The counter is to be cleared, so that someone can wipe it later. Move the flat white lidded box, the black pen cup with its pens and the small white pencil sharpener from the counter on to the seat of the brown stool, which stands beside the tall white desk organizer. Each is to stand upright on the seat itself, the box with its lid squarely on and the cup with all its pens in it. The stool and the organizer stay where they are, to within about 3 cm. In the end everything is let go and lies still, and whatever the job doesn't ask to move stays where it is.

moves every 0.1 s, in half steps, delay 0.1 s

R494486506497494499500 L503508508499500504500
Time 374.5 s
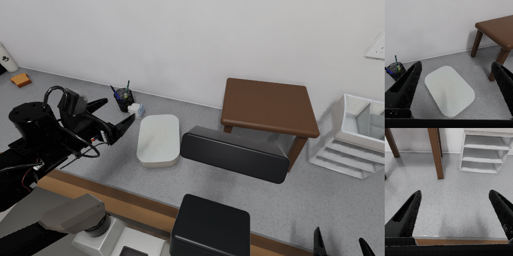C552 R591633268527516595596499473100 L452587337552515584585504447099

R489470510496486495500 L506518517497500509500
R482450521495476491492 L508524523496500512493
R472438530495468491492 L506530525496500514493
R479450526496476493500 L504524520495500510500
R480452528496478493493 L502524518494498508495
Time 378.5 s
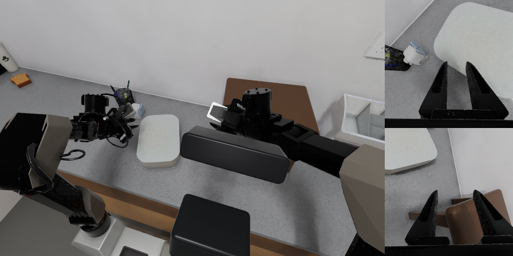C552 R516613352449549571539439569053 L444641367546563563555536424026

R447542531503488491500 L478546503491502503494
R448546528503488491500 L477546501491502503492
R450550527503488491500 L477546501491502503495
R452552527503490491500 L477546499491502503493
R453552524501490491500 L476544498490502501495
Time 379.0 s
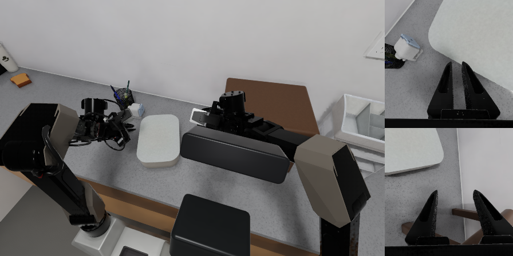C552 R506625360448552568527435571053 L440649368546567558550534421014

R453554522501490491500 L476544498490502501494
R456554521503490491500 L476544498492502501500
R458560518503490491500 L477544495491504499492
R460560518501490491500 L476544491491502499495
R463562517501490491500 L481530494492498501500
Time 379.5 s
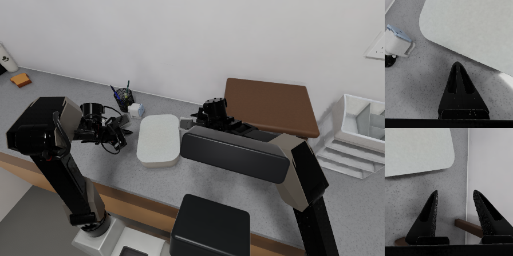C552 R497640366448556565517432572053 L436658368548570553546531417000

R467558513502490493500 L490518495494498500500
R475536506503494495500 L496508499
R479528505503494495500 L497504499
R479526505503494497500 L497504499
R479524505503494497500
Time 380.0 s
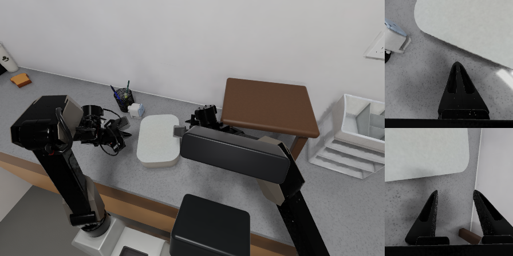C552 R492652369449559563509431572053 L434661367548571551546530416000

R482528502501494496500
R485512499
R487506498
R487506498
R487510498502496499500
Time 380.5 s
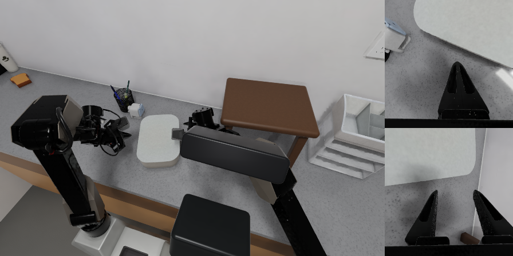C552 R491657371449560562506431572053 L434661367548571551546529416000

R487512498501494497500
R487508500
R487508500
R489506498
R491502497
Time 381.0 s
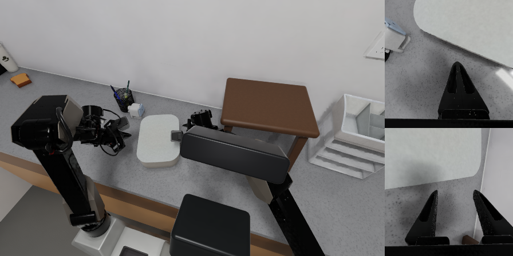C552 R490661371449561561504431572053 L434661367548571551546529416000

R491494499
R491492499
R491492497
R492496496
R495496497
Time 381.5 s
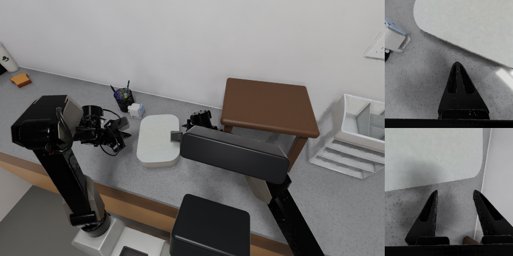C552 R489661371449560561504431572053 L434661367548571551546529416000

hold
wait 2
R501514502501496502500 L507510502
R503528501501494504500 L513522502
R507550502 L517542501
R511570502496498501500 L518554498
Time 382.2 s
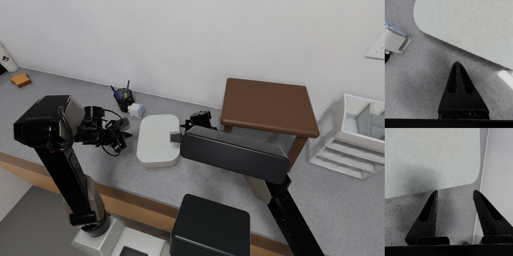C552 R487662371444557560503429570053 L435663368548570552546531417000

R505574503 L515562495
R504572501 L512564492
R493542498 L518544492
R485516499 L525524494
R482500502 L527508499
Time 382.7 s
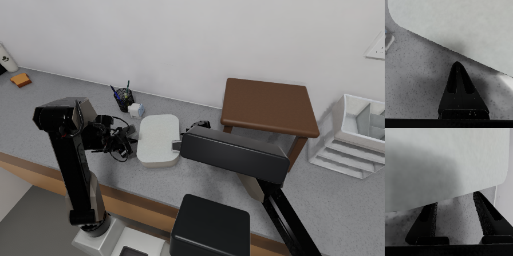C552 R487676371444558558502430572053 L438674368548571552547529416000

R478494499 L525504500
R485496499 L518504498
R484500495 L518502496
R483496493 L516494497
R482490491 L516488497
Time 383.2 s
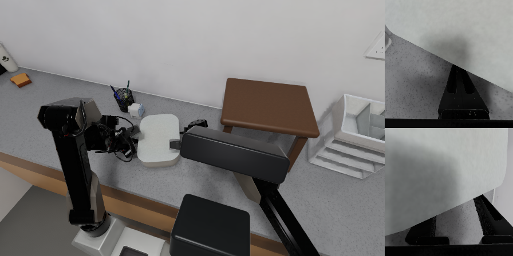C552 R486675372446559560503430571053 L440675368546572552547530417000

R484474491 L514474497
R482458491 L513460500
R482442491 L512444504505504496500
R481424494504498505500 L511434509508504497500
R479438494506498506500 L510448511509504497500
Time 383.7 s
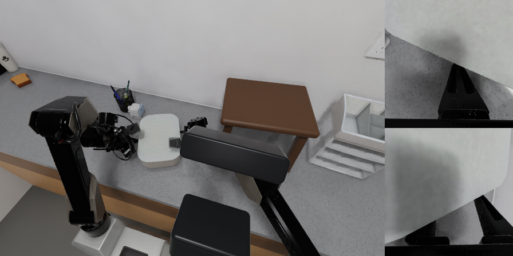C552 R486671371447561558501432573053 L441670366546574549547526416000

R479462494504496507500 L510468511509504497500
R478480492502496506500 L510486505506504498500
R478484492501496504500 L511490502
R478486492502496506500 L511490502
R478486491502496506500 L511492502
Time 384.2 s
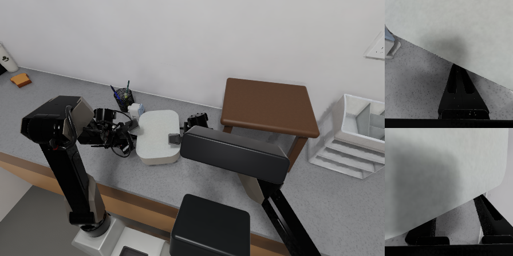C552 R486666372447560559502431572053 L441666367546573551547528417000

R480488490 L511494501
R480486492 L511494501
R482488491 L511496501
R482490491 L510496499
R482490491 L510496499
R482490491 L510496499
R482490491 L510496499
R482490491 L510496499
R482490491 L510496499
R482490491 L510496499
R482490491 L510496499
R489470485 L517476494
R496450480 L526456489503504495500
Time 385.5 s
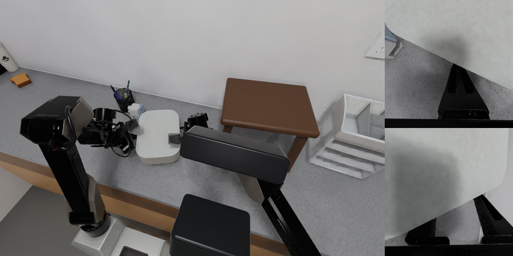C552 R486666372447560559503431572053 L441665367546573551547529417000

R506414473 L537420485511506494500
R514392466504498505500 L546396480513506494500
R519378462504498505500 L551378476516508492500
R521372461504498505500 L552372474516508492500
R520374459502498506500 L554370471516508492500
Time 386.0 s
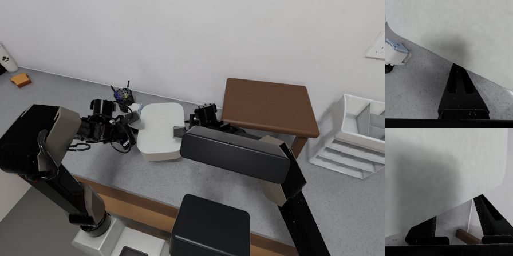C552 R493647366447560560503431572053 L448647363548570553548530417000

R520376459502498506500 L554370471516510492500
R525380462504498505500 L559372469518512490500
R530382463504498505500 L564374472518512490500
R541392465502498506500 L576382474518512490500
R553400469502500506500 L590386478517514488500
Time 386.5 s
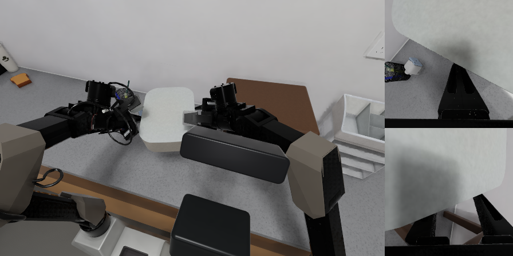C552 R503620359448559561505430572053 L458621357550563559548536420000

R557422476 L597408480515518489500
R558438483502500506500 L594426485513518489500
R555460488 L591448488511518490500
R555470488499498504500 L592462492509516490500
R556480492499500503500 L592474498508516491500
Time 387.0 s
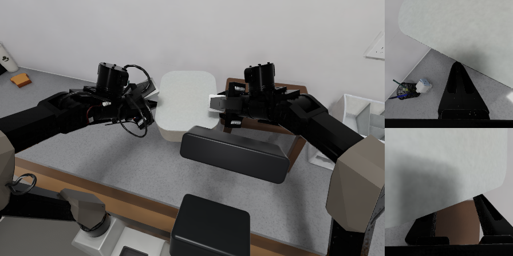C552 R520603355449557564510429570053 L475602355557553563545543422000

R557484494 L595478500506516492500
R558490495499498503500 L594486504506514494500
R560496497497500503500 L597490505506514494500
R561502499 L597498505506514492500
R561506499499500503500 L597504507506514492500
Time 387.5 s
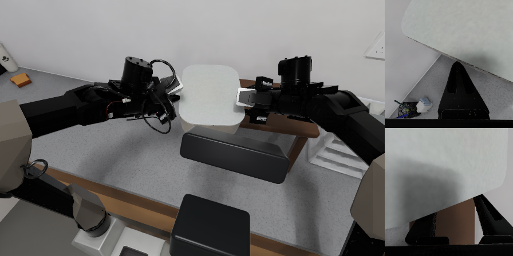C552 R538599355450556566513429569053 L492597356563546562542547422000

R559510499 L596508508506512494500
R559510499499498503500 L596508510504512494500
R559510499497500503500 L596506510506512494500
R559510499 L596506510506512494500
R558510497497498503500 L596508508506512494500
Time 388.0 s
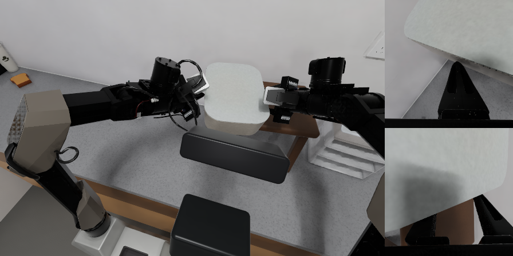C552 R555600356453555569517429568053 L510597360569540560539550422000

R558512497 L596508508506512494500
R558510497497498503500 L596510508506512494500
R558512495497500503500 L596510510506510494500
R558512497 L594510510506510494500
R558512497496498501500 L595510506506512494500
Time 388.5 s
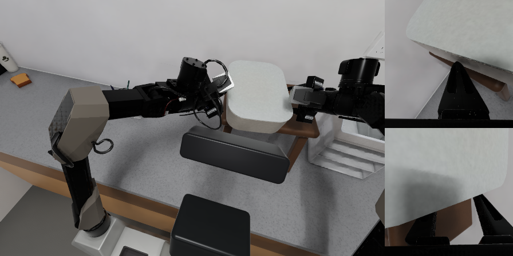C552 R573600357455554571520428567053 L528598363574534558536553423000

R559514499494500502500 L595510506508512493500
R559518499495500504500 L595508506508512493500
R558518502495498504500 L594510504506512494500
R558520502495498504500 L596512504506512494500
R555524507495498504500 L592524505504510494500
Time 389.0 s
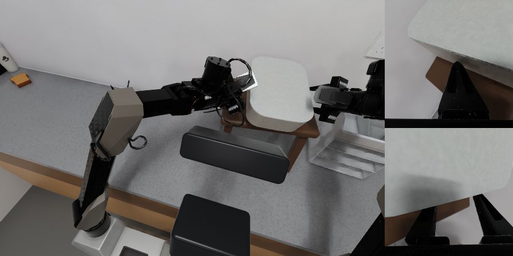C552 R591601358457554573522428566053 L546597367578527556534556425000

R552528510495498504500 L589538506503510495500
R541532514497496505500 L578552507502508499500
R530534513497494505500 L566558507501506502500
R515526508497494503500 L549552500499506503500
R499524503 L533550493499506503500
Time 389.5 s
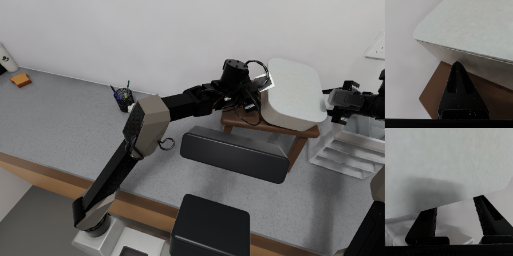C552 R604608362457554572523429567053 L560600372581522554534558426000

R489526498499494503500 L523546488
R483522493497494503500 L517530488
R488508489495494504500 L506512487
R494500489497494503500 L499496490
R501500489497496505500 L496490489
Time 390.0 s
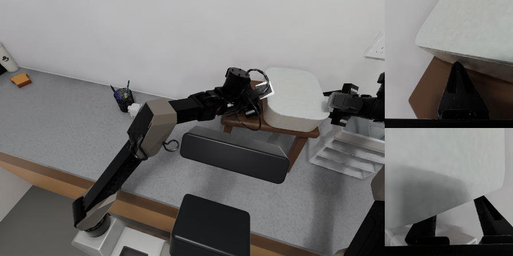C552 R606610362457554572522429567053 L561608372581524553532558425000

R508500491 L493490492
R514502491 L489492498
R521504493 L486496503
R525506492 L484496508
R523506494 L487496511
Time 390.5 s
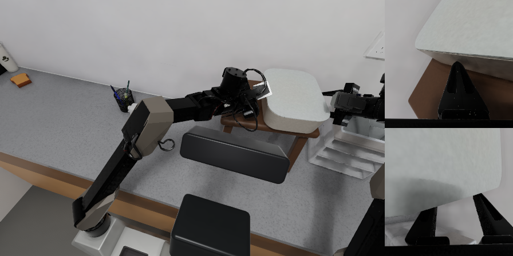C552 R605609361453552571522429567053 L560606370583523550530557424000

R523510494495504497500 L489500512
R521514495493504498500 L492506513
R521516495494506500500 L492508513
R521516495496506499500 L492508513
R521514493495506497500 L492508513
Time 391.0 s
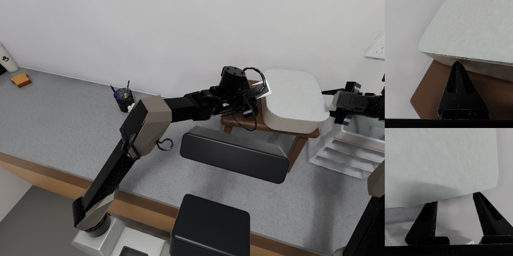C552 R605608361452552570521429567053 L560605369584522550530557424000

R517506494497506499500 L493508511
R511502496 L494508508
R506502498 L496506506
R504502501 L499502503
hold
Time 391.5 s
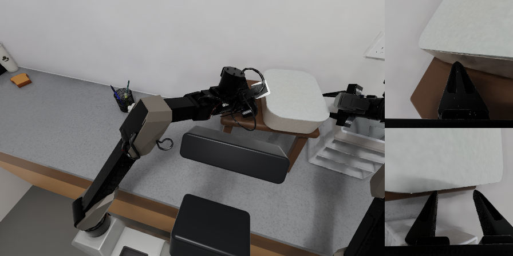C552 R607609361454553571522430568053 L559606370583523551531558424000

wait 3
R504498480 L478492499500500500514
R508494461 L458484499500500500507
R507482441 L435470496499498498510
R505476433 L427456491501498497506
R502478430 L421458491501492496515
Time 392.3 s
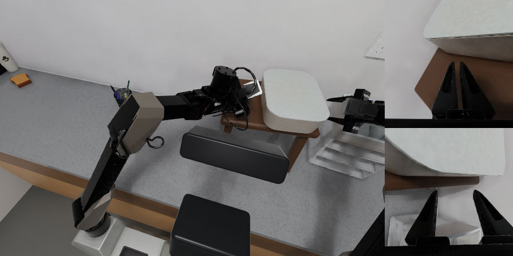C552 R609608353454554571523430568053 L551605370582524552531558424011

R500478430498502501500 L418464494501486491511
R499478433495510504500 L418484502501476489517
R495476434494514506500 L418498508498470488512
R493476441493522511507 L421506510497468486517
R494478449492530513507 L422512512497466486512
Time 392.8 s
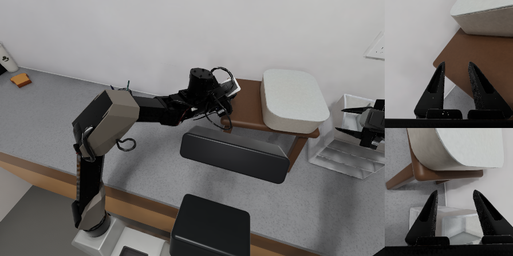C552 R609603337458555572531434568054 L533602371573518566548555432037

R491482454492532513509 L424514511498464488517
R490486457494532513506 L425516510498464488511
R490490457494530515508 L427516510497466486516
R489492455496530514506 L428518512497466486512
R491494454497532516508 L427518514498466488517
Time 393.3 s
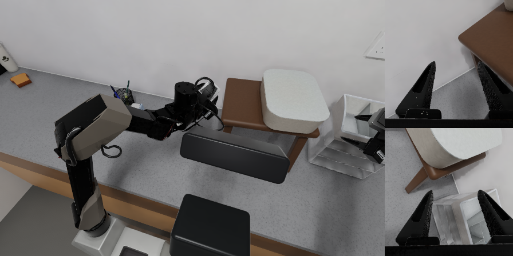C552 R608600326473556578558445560067 L514606375549512586574546451063

R488494453499532517506 L427520514498466488512
R488498453501530516508 L429524515496464487516
R488502453501530516505 L430526519494464487511
R489504455501530516507 L439532527492464488513
R489506455504530518506 L444538534492464488508
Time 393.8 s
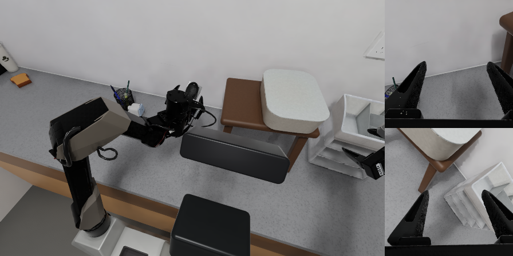C552 R606600315488554584581457539079 L496611380520511597591534477088

R489508455506530517508 L456548540488466489508
R488510453508530516505 L463556546484466489505
R489512455508528518507 L473558551484468489500
R489514455509528520506 L481558555482470489500
R492516458510528518507 L481562555482470489500
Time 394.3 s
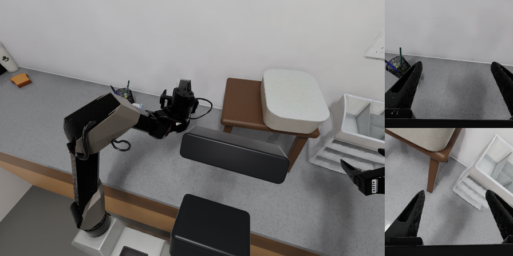C552 R604602305503548588595472512091 L486621390493522597598520502098

R490516459510526518505 L475562553484468491500
R489514468509518514505 L470564548487466492500
R492510477507512508500 L465564548487466492500
R496506489504506505500 L460564543489464493500
R496502495 L452560539492462494500
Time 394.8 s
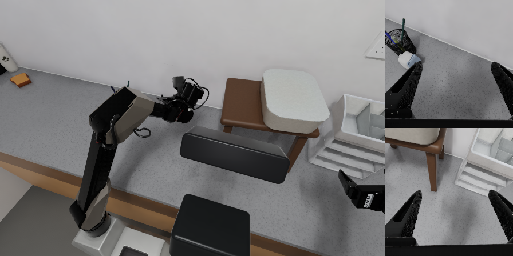C552 R603606297514543589598484492099 L479634401469535588595510529098

L448560534492462494500
L443558532494460496500
L437554527497460497500
L436552524497460499500
L432548517501460502500
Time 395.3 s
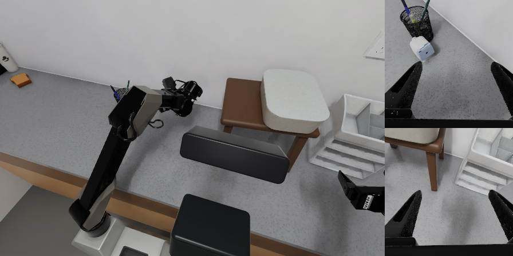C552 R603606297514543589598484492099 L466644408444541572580504560098

L430546513503462501500
L429546507503464503500
L427540503506466504500
L453530503501480504500
L463530504499486504500
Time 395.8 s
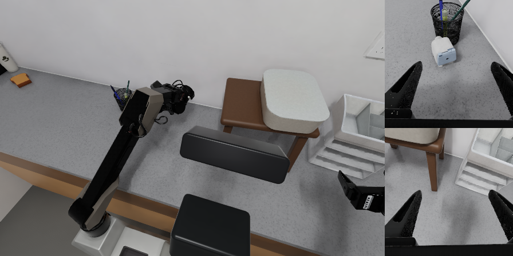C552 R603606297514543589598484492099 L450652410424537554558501581098

L465530503503488503500
L467528503503488501500
L469526502501490502500
L478522503501494502500
L484520503
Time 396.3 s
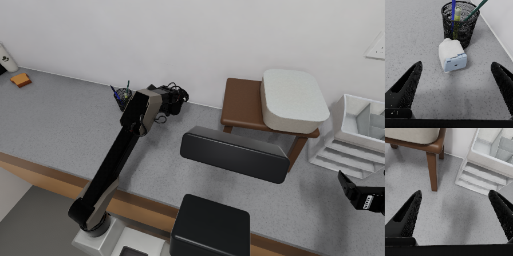C552 R603606297514543589598484492099 L442657411419535548551500586098

L488518502
L488516502
L490514501
L490512501
L492510501500498500500
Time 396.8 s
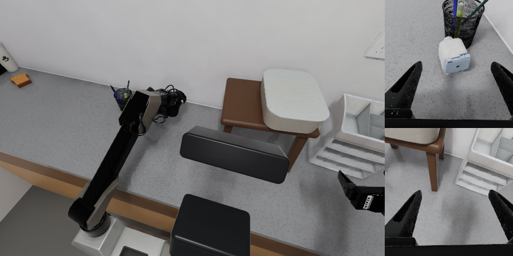C552 R603606297514543589598484492099 L440661412419534547550499587098

L494506500
L498504501
hold
hold
hold
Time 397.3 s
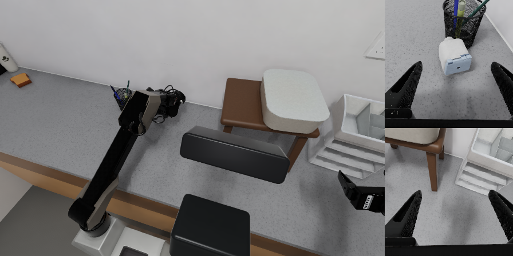C552 R603606297514543589598484492099 L439662412418534547549499587098

hold
L491516503500498500500
L481528506500496500500
L469542508498492501500
L463552510498492501500
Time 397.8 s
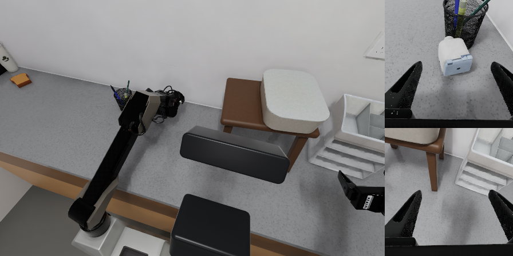C552 R603606297514543589598484492099 L437664413418534545548498588098

L457546517498494501500
L451536518
L451524517
L454514513
L471506508500498500460
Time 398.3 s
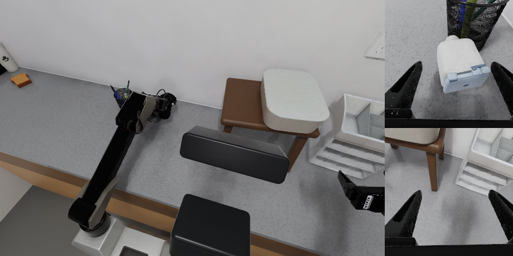C552 R603606297514543589598484492099 L428673417416534543545500589098

L488498502502498499460
L498498501500500500460
L502498499500500500460
L502498499500500500460
L502500499500500500460
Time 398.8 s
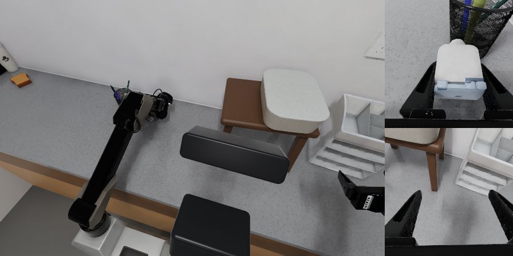C552 R603606297514543589598484492099 L424673418416534542544499590054

L502500499500500500460
L508484487
L513466475
L521434461
L523406456
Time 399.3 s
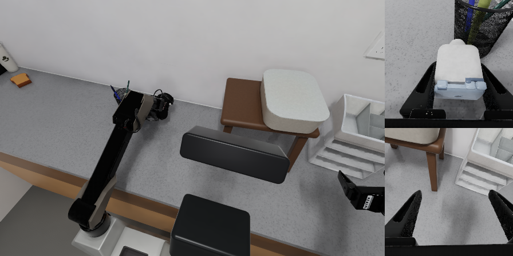C552 R603606297514543589598484492099 L426671414415535541544501590054

L521408463
L516422473
L508456487
L503478497
L500492500
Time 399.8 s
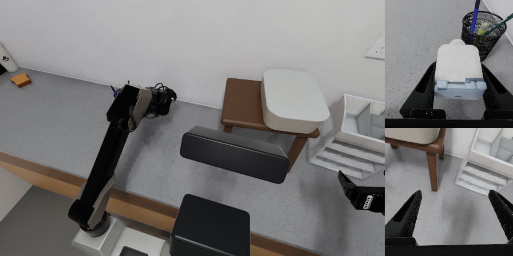C552 R603606297514543589598484492099 L429657407416535541544500590054

hold
hold
L500496500
hold
hold
hold
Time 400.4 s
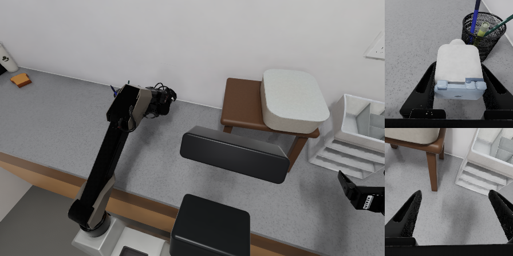C552 R603606297514543589598484492099 L429656407416534541544499590054

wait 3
L518490502497508497490
L537482502494516494490
L558468502495522491490
L566460503497526491490
L570456502497528491490
L569454498497528491490
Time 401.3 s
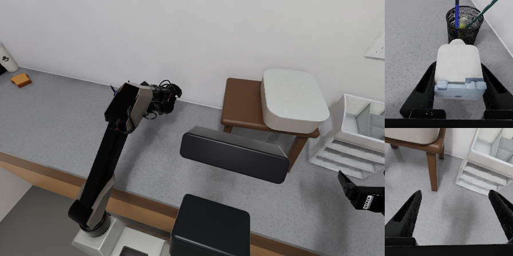C552 R603606297514543589598484492099 L440651408425541552558502582054

L572452495499530490490
L574450494499532492490
L580442488499538492490
L585436484499540492490
L586428480502540493490
